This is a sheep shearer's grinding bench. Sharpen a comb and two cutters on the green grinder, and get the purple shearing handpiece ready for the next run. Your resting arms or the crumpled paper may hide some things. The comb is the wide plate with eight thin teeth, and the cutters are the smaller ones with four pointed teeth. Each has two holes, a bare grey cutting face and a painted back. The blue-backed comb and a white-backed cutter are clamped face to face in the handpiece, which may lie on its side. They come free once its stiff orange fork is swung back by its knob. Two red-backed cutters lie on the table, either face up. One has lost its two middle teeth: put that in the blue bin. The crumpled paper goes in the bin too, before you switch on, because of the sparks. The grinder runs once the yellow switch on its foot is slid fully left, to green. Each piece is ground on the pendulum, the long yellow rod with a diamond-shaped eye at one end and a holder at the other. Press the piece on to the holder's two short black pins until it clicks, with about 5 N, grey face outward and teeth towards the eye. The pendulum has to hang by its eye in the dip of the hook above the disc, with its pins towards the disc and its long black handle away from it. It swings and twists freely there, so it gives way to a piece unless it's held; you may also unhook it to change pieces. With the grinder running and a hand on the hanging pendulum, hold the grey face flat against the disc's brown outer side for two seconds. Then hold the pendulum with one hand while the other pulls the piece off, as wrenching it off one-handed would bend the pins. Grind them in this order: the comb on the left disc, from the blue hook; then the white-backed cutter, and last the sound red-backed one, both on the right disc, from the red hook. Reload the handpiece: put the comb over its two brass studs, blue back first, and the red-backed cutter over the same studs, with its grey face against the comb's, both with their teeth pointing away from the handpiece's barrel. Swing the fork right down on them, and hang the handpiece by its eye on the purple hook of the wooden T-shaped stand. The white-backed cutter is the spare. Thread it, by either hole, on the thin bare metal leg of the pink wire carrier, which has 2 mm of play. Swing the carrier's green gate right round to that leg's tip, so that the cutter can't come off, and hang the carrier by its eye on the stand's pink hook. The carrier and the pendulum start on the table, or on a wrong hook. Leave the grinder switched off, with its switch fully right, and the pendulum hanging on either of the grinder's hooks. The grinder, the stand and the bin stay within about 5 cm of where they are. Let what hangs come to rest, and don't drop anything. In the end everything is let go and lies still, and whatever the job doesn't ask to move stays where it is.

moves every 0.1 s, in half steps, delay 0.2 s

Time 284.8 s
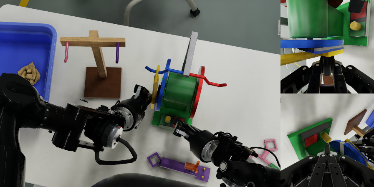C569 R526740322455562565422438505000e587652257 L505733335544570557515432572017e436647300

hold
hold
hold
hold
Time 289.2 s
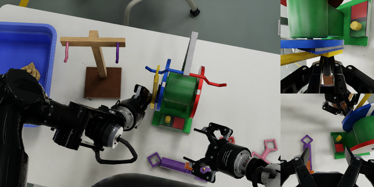C569 R533725298438567541540482590077e609646235 L505733335543570557515432572017e439644301

R499500496495504507500 L503502495
L504500497
L504500497
L503502495
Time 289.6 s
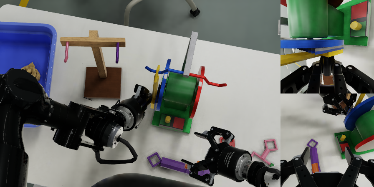C569 R532724296435565540546492588077e610647233 L505733335543570557515432572017e439644301

L503502495
L504500497
L503500495
L503500495
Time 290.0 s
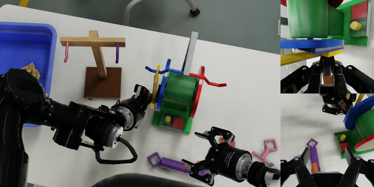C569 R532724296435565540546492588077e610647233 L505733335543570557515432572017e439644301

L503502495
L504502497
L504500497
L503500495
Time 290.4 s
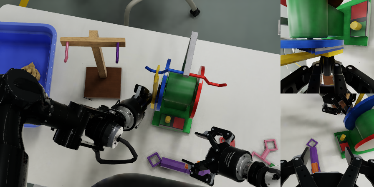C569 R533724296435565540546492588077e610647232 L505733335543570557515432572017e439644301

L503502495
L496490499500500502490
L488480500502500508490
L477478507503500505490
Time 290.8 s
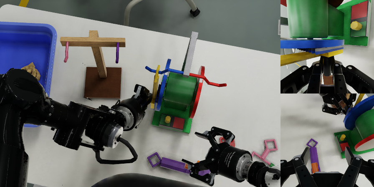C569 R533724296435565540546492588077e610647232 L505733335543570557515432572017e439644301

L471478516
L467476519
L469470518e481464506
L471474518e483466506
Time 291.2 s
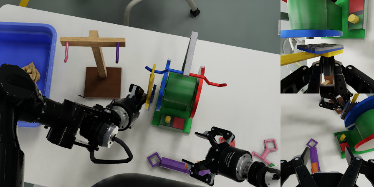C569 R533724296435565540546492588077e610647232 L500731334541572557518433572017e436640302

L473476518
L481482516
L484488513
L494490509
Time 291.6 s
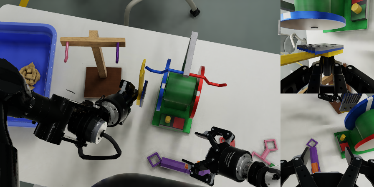C569 R533724296435565540546492588077e610647232 L494727336541572557518433572017e433635303

L499492506
L504492507
L504492507
L504492507
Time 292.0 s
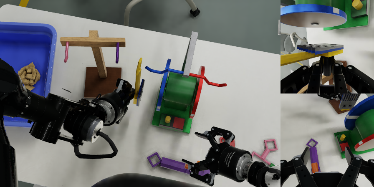C569 R533724296435565540546492588077e610647232 L493727337541572557517433572017e431634303

L504492507
L501494506
L501496504
L500498502
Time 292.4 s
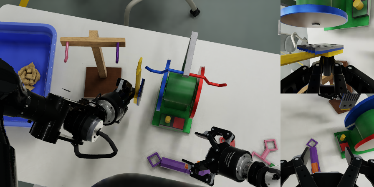C569 R533724296435565540546492588077e610647232 L493727337541571557517432572017e431634303

L502498502
hold
hold
hold
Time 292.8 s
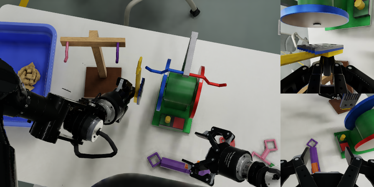C569 R533724296435565540546492588077e610647232 L493726337541571558517432571017e431634303

hold
hold
hold
hold
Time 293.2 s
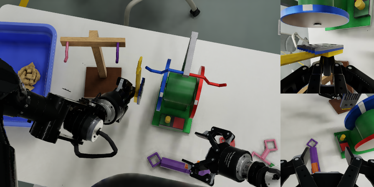C569 R533724296435565540546492588077e610647232 L493726338541571558517432571017e431634303

hold
hold
hold
hold
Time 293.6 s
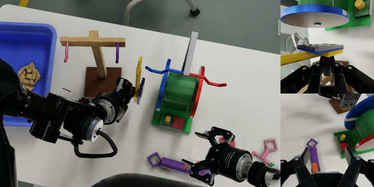C569 R533724296435565540546492588077e610647232 L493726338541571558517432571017e431634303

R500500498 L484496503
R500502498 L467494507
R502504498 L465496489497504496490
R502506498 L476498470496508491490
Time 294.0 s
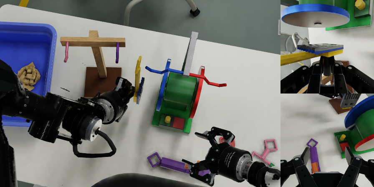C569 R533725296435565540546492588077e610647232 L492726338542570558517432571017e430633302

R500506498 L496504450495510485490
R498506498 L505512436494510483490
R494508501 L529518412491514477490e469544476
R492510502 L545520401489518474490e470558471
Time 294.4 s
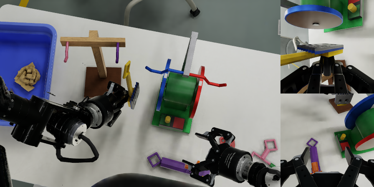C569 R533725295435565540546492588077e610647232 L489725334549568554516431571017e425632301

R483512506 L569520398487518468490
R478514511 L587518405489516465490
R478512511 L590510423491514467490e513576471
R482508510 L581506437493512473490e509570465
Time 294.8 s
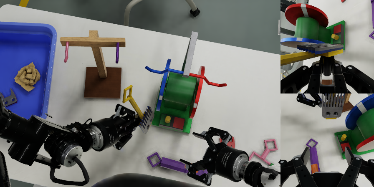C569 R531727296435565540547492588077e608649233 L501727315570557543511432573017e421643296

R487506507 L551510459494506483490
R491504506 L536508468496506489490
R496502503 L519502484499502494490
L506500491e491514485
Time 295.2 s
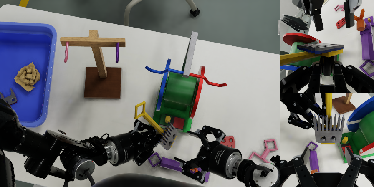C569 R528729298435564540546493588077e606651235 L515728305582545535505433574017e424654292

L501500496e487510488
L495504497
L497504496
L497502496
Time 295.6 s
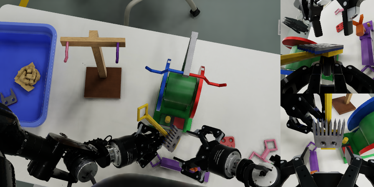C569 R527729298435565540546493588077e606651236 L517728304583544534504433574017e424657290

L499502496
hold
hold
hold
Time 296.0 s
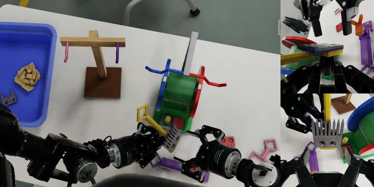C569 R528729298435565540546492588077e606651236 L517728303583544534504434575017e424657290

hold
hold
hold
hold
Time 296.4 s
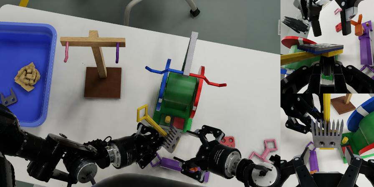C569 R528729298435565540546492588077e606651236 L517728303583544534504434575017e424657290

hold
hold
hold
hold
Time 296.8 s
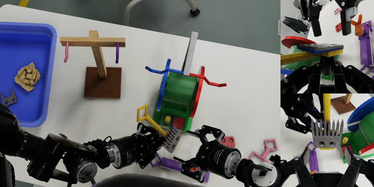C569 R528729298435565540546492588077e606651236 L517728303583544534504434575017e424657290

R491504506498500498500
R482510512
R480508514
R484508511
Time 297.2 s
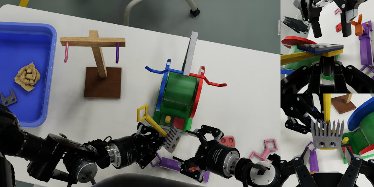C569 R526730299435565539546493588077e605652237 L517728303583544534504434575017e424657290

R489508508
R493506506
R496504503
hold
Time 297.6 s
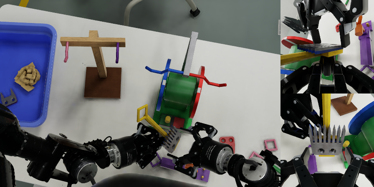C569 R523731301435565539546493588077e602654239 L517728303583544534504434575017e424657290

hold
hold
hold
R502500500500500500460
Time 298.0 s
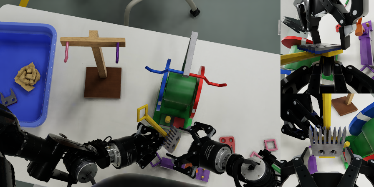C569 R523731301435565539546493588077e602654239 L517728303583544534504434575017e424657290

R502500500500500500460
R502500500500500500460
R502500500500500500460
R502500500500500500460
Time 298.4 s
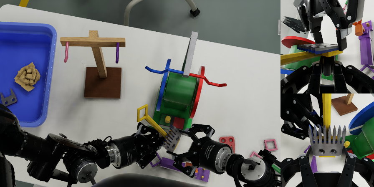C569 R523731301435565539546493588062e602654239 L517728303583544534504434575017e424657290

R502500500500500500460
hold
hold
hold
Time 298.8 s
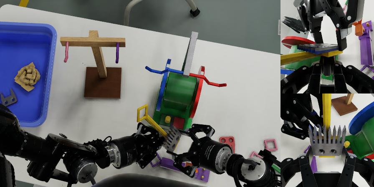C569 R523731301435565539546493588062e602654239 L517728303583544534504434575017e424657290

hold
hold
R505496497
R513492493
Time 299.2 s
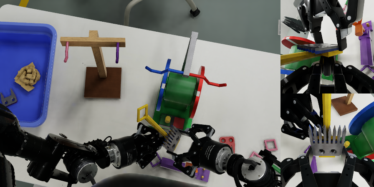C569 R523731301435565539546493588062e602654239 L517728303583544534504434575017e424657290

R520490490
R522488487
R518486486
R516486487
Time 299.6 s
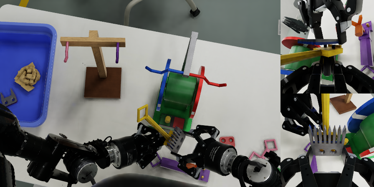C569 R526730299436566539546493588062e604652237 L517728303583544534504434575017e424657290

R507490493
R499496496
R496498499
R496498499
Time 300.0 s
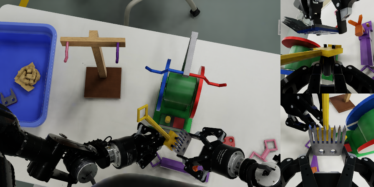C569 R530728298436566539546493588062e607650235 L517728303583544534504434575017e424657290

R496498499
R496498499
R496498499
R496498499
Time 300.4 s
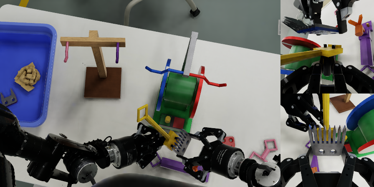C569 R529728298436566539546493588062e607650235 L517728303583544534504434575017e424657290

hold
hold
hold
hold
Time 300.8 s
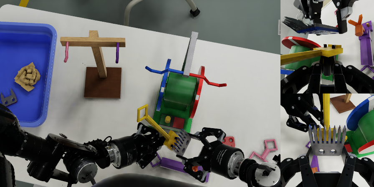C569 R529728297435566539546493588062e607650235 L517728303583544534504434575017e424657290

hold
hold
hold
hold
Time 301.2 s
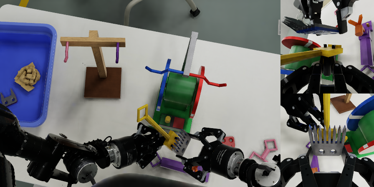C569 R529728297435566539546493588062e607650235 L517728303583544534504434575017e424657290

hold
hold
hold
hold
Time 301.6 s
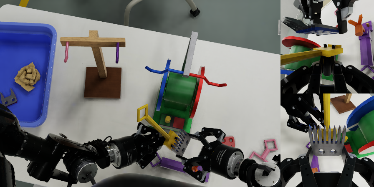C569 R529728297435566539546493588062e607650235 L517728303583544534504434575017e424657290

hold
hold
hold
hold
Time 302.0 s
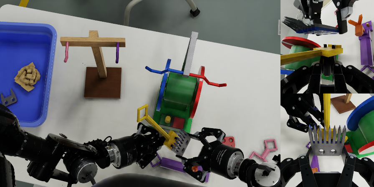C569 R529728297435566539546493588062e607650235 L517728303583544534504434575017e424657290

hold
hold
hold
hold
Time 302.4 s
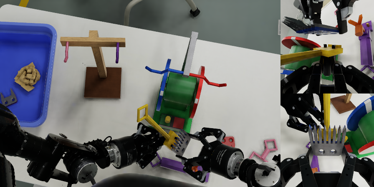C569 R529728297435566539546493588062e607650235 L517728303583544534504434575017e424657290

R507496494507492496490
R512494489513484491490
R515496485522472485490
R511492484529462484490
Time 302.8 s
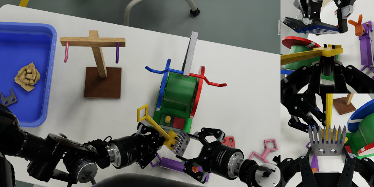C569 R529727297435565539542489590062e607649235 L517728303583544534504434575017e424657290

R505496483533454481490
R501500484537452480490
R500502488537450480490
R500502488534450479490
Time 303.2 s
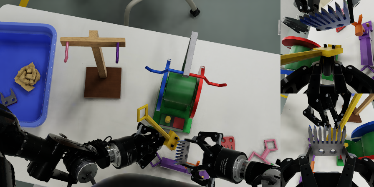C569 R529726293432565533512465593062e609646236 L517728303583544534504434575017e424657290

R498500492537450480490
R498498490535450483490
R502498491535450481490
R504494491535448481490
